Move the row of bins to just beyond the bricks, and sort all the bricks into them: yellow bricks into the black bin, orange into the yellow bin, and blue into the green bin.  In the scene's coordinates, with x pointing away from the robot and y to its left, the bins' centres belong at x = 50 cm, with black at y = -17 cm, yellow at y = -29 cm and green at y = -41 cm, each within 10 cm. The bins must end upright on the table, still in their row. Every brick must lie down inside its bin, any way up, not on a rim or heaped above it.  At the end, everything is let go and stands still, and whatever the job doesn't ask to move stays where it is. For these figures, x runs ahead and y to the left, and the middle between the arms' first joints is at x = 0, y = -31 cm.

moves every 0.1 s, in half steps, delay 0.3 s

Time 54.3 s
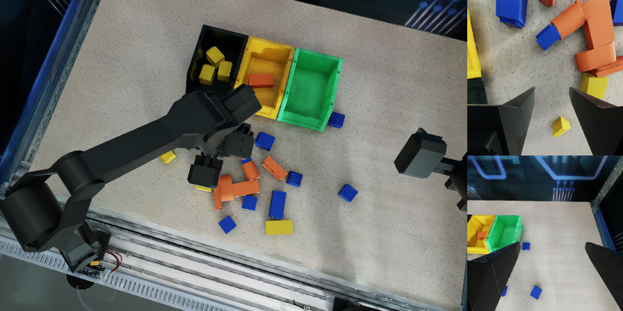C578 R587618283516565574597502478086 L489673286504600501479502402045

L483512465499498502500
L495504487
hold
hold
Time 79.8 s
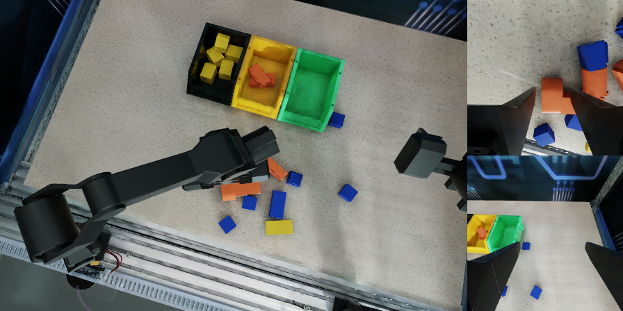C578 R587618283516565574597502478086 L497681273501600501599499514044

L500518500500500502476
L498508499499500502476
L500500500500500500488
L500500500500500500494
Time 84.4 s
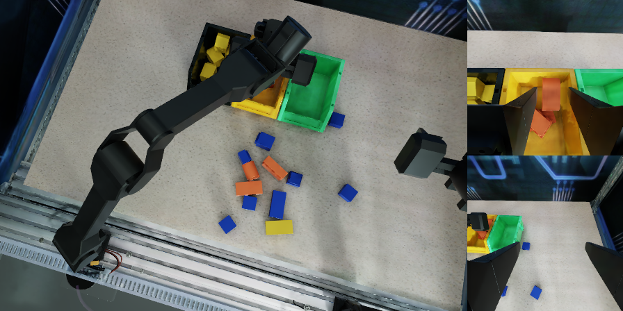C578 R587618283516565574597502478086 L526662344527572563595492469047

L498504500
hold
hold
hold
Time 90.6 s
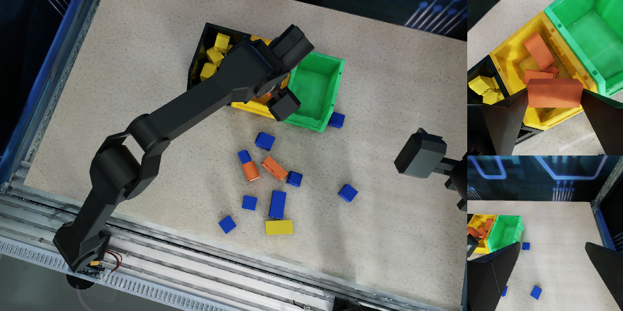C578 R587618283516565574597502478086 L519667331517589542562523425060

L499508511
hold
hold
hold
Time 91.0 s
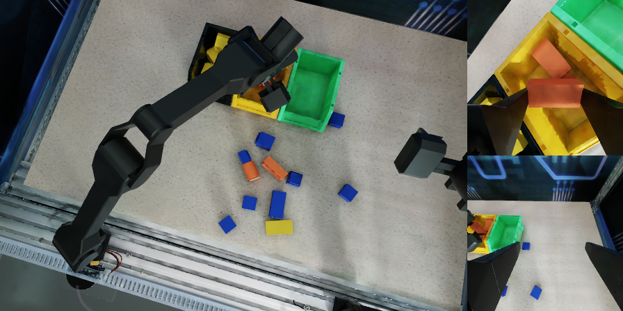C578 R587618283516565574597502478086 L518672339520587546551531420060

hold
L500500500500500500514
L500500500500502500513
L498496499500500500508
L499490496
L492460477
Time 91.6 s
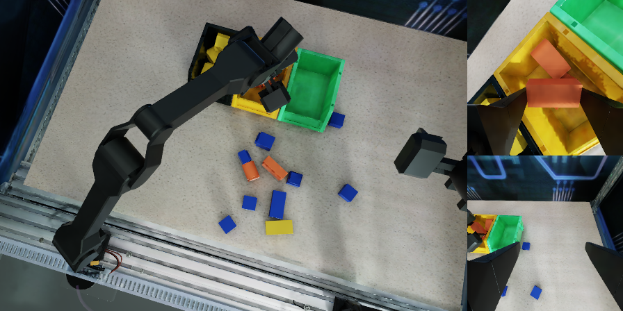C578 R587618283516565574597502478086 L519672339520587546551531420070

L484434463
L483422434493486496468
L486422415487472491468
L491428401485464489483
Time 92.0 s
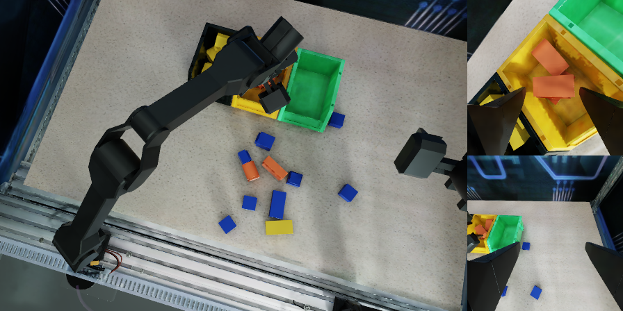C578 R587618283516565574597502478086 L518667336520587546551531420072

L493428401485464489500
L493432401482462488500
L492432399482462488500
L497460439490478492500
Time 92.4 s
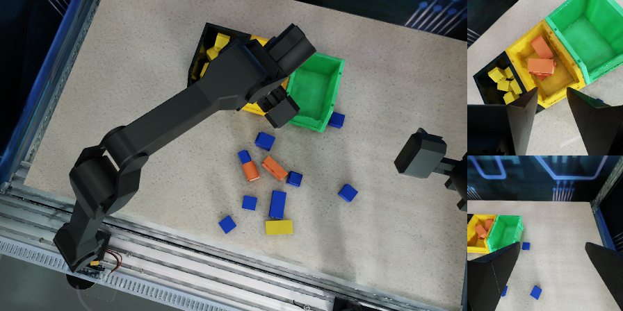C578 R587618283516565574597502478086 L516652320516589543567522429040

L497486480498492499500
hold
hold
hold
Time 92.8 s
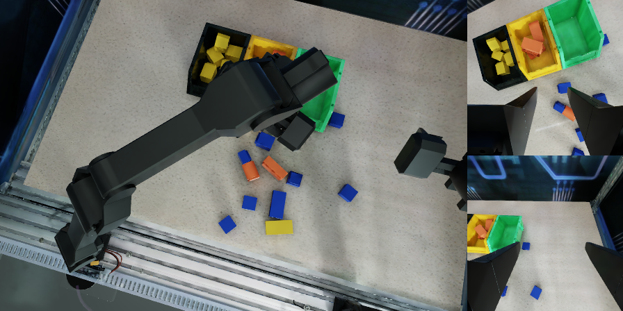C578 R587618283516565574597502478086 L515641304513592538581512443040

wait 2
L500502500500498498500
L503510495495494497500
L505524486491486496500
L509534477486478493500
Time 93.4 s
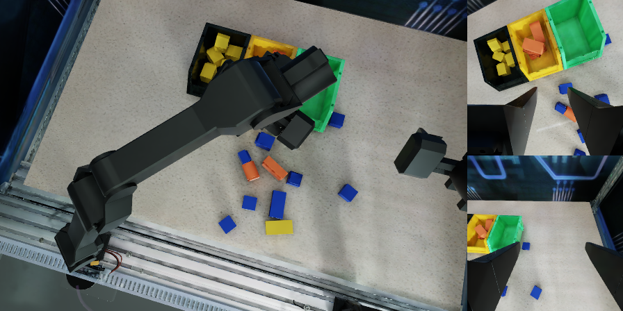C578 R587618283516565574597502478086 L515641304512592538581513443040

L509546471483472492500
L509552465481468490500
L508560459479462491500
L505562455477458489500
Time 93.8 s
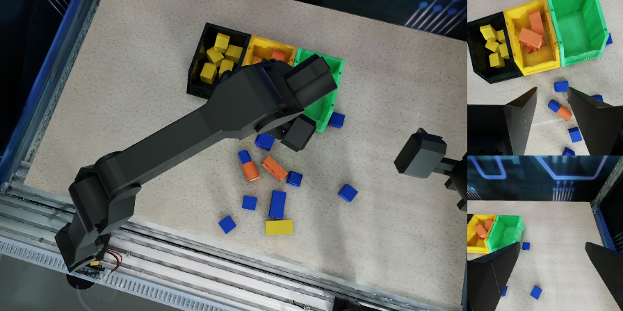C578 R587618283516565574597502478086 L516646301511594534587507452040

L501564454475456492500
L498564451476454494500
L495560450476454496500
L495560450477454498500
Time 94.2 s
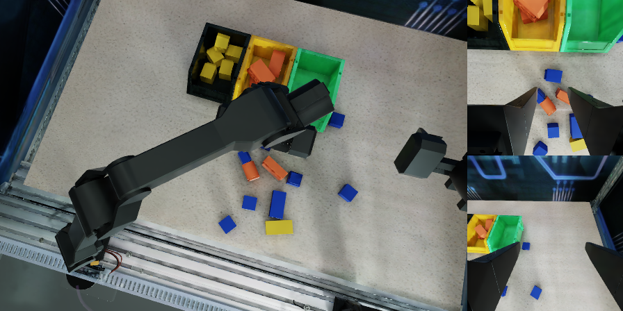C578 R587618283516565574597502478086 L517658293508597523597497477040

L491556451480456501500
L489550455482460503500
L488544462484464502500
L490534468488470501500
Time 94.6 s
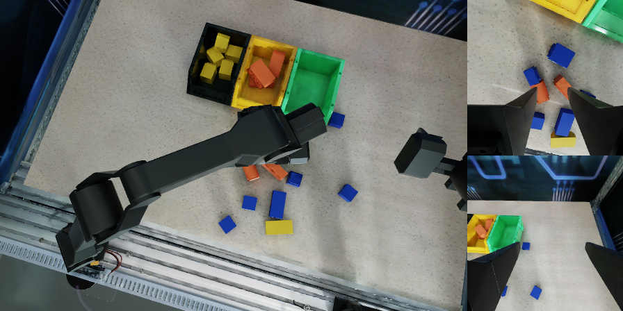C578 R587618283516565574597502478086 L516669283504599511599494510040

L492526475490478502500
L496514485494486501500
L499506494498494500500
L499502496
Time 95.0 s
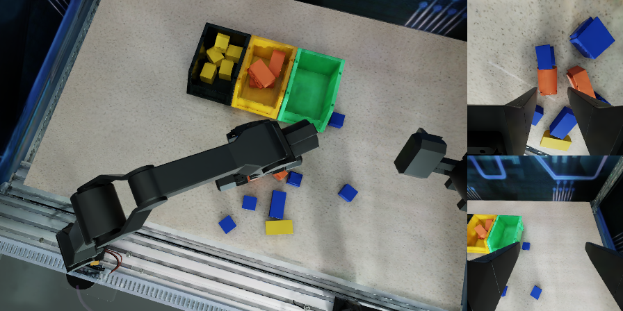C578 R587618283516565574597502478086 L513677276501600502594498534040

hold
hold
hold
hold
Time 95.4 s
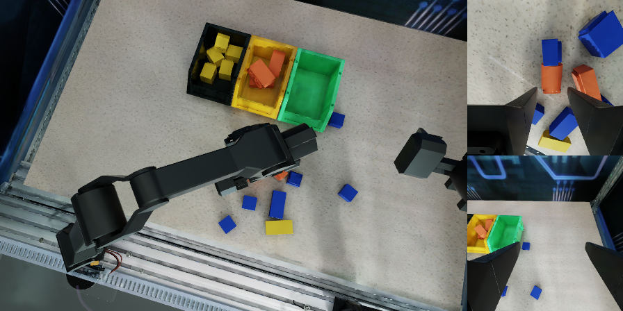C578 R587618283516565574597502478086 L513678275500600501593500538040

L500512500
L500524500498502500500
L500532500
L500528500
L500526500
L502526500
L502518500500500500481
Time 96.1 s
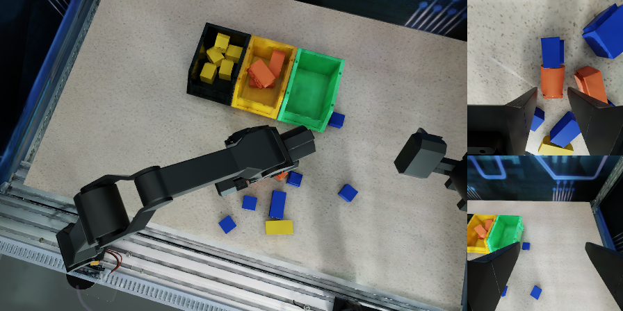C578 R587618283516565574597502478086 L513682275500600500593500537040

L502508500500500500481
L500502500500500500492
L500500500500500500495
L500462498500500500495
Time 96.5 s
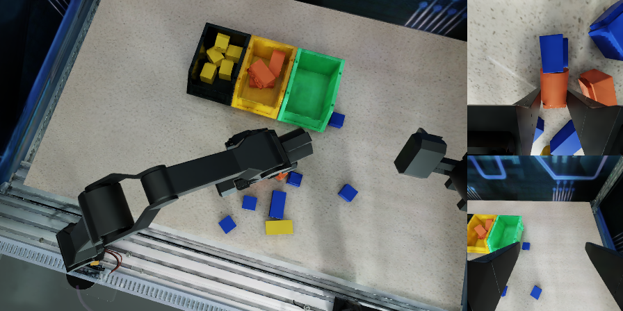C578 R587618283516565574597502478086 L513686275500600500593500537028

L500422500500500500495
L502400531516504500505
L503402559532510502500
L503408582540512504500
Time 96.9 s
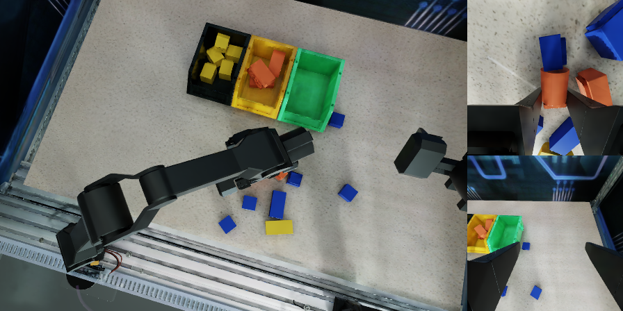C578 R587618283516565574597502478086 L513682275500600500593500537027

L502412586540512504500
L500452556525508502500
L499484519508502500500
hold
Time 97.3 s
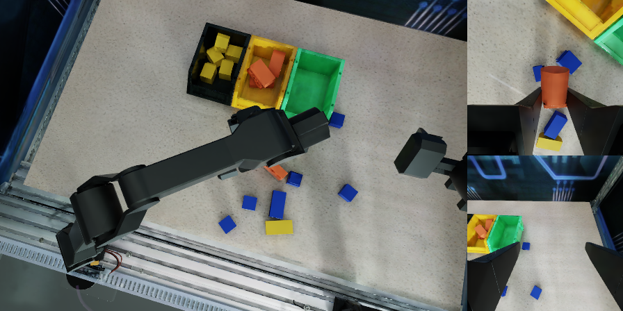C578 R587618283516565574597502478086 L514663287499598520595495531027

hold
hold
hold
L502504510502504500500
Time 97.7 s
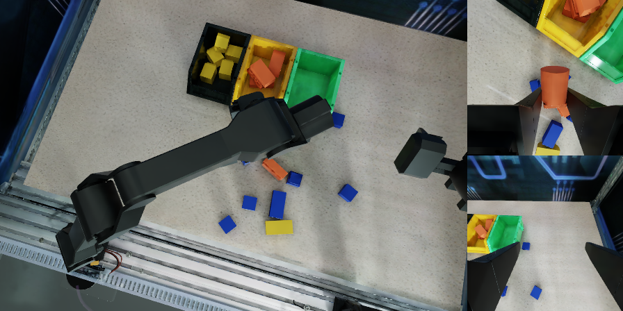C578 R587618283516565574597502478086 L514659291499596527596493528027

L507514535503510497500
L514526569507518494500
L515536597509524494500
L512540612513528495500
L504540619517528496500
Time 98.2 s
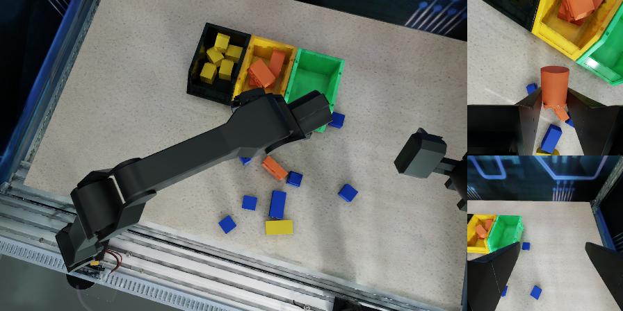C578 R587618283516565574597502478086 L515661296502596529597491523027

L498532612517528496500
L490526591514522498500
L494516557510514499500
L499508521504506499500
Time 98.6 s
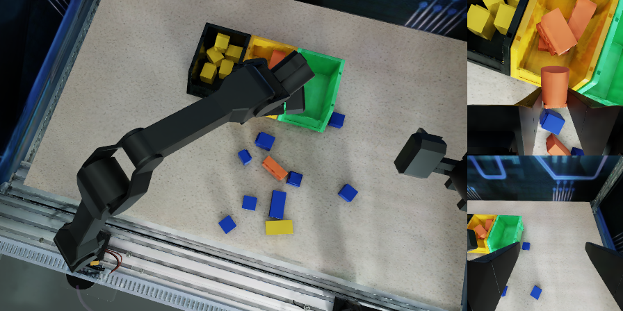C578 R587618283516565574597502478086 L516669318512593536599486504027

L500504502
hold
hold
hold
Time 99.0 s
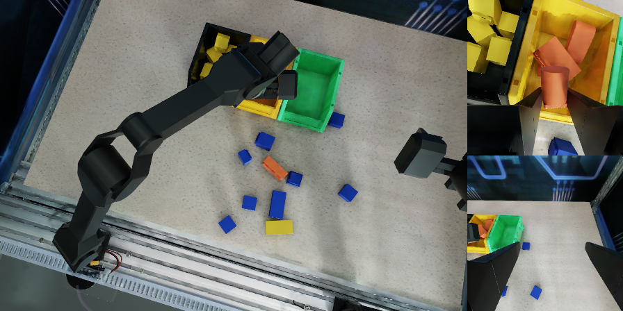C578 R587618283516565574597502478086 L515672328516591539599485494027

L500500500500500500514
L500498500500500500513
L500494498500500500508
L497492497
L493460481
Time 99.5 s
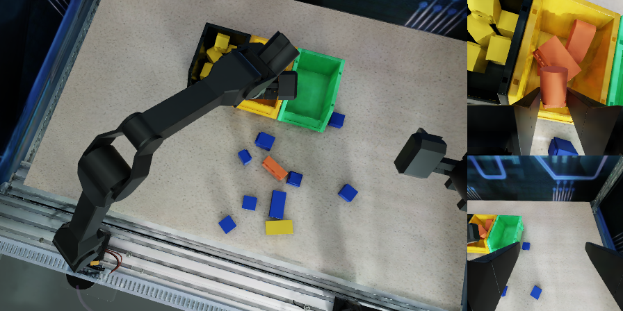C578 R587618283516565574597502478086 L515672328517591539599485494037

L486432469
L500418444499516504500
L515422428498532509500
L516454450498524507500
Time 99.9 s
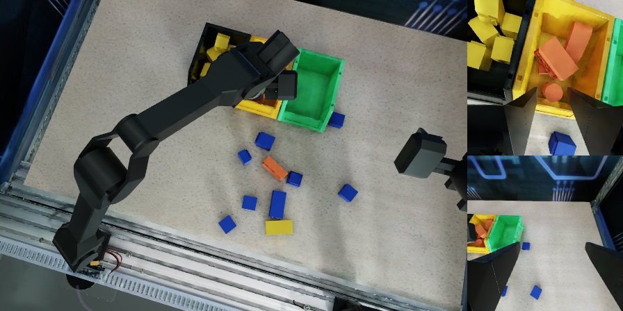C578 R587618283516565574597502478086 L514667326516591539599485494039

L506484484499508502500
L499500502
hold
hold
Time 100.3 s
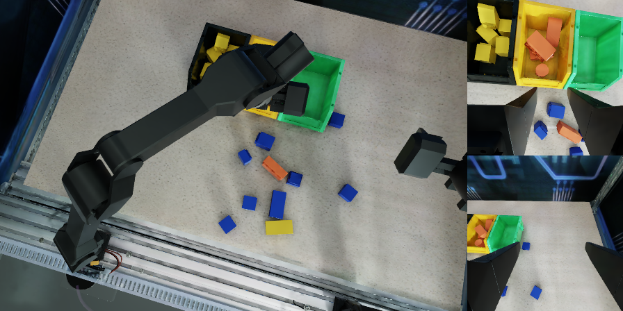C578 R587618283516565574597502478086 L516655315519592535597488480039

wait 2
L506504490500506502500
L525518462498522509500
L550534421494544516500
L564548380491566521500
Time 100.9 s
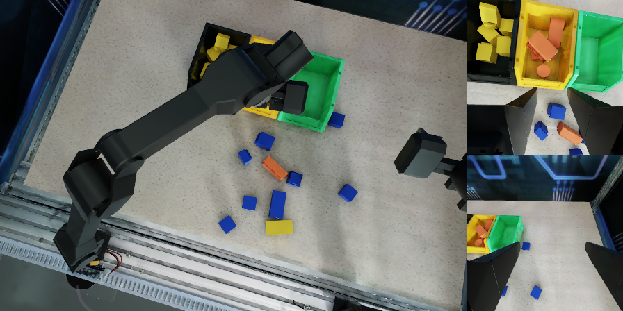C578 R587618283516565574597502478086 L516655316518592535597488480039

L567558351488580526500
L562564331489590530500
L553564319489594530500
L536560319489592528500
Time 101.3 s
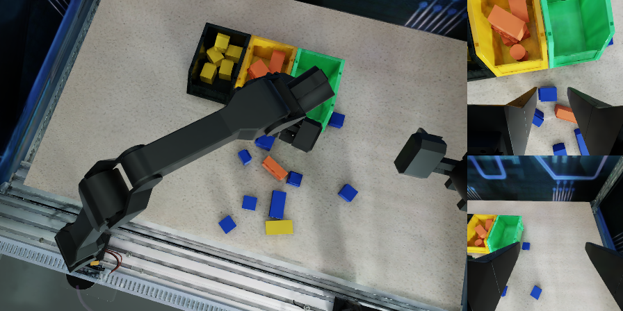C578 R587618283516565574597502478086 L525662298518595525586497449039

L519554332489586523500
L506546356490574519500
L499536391492558517500
L498520435496534509500
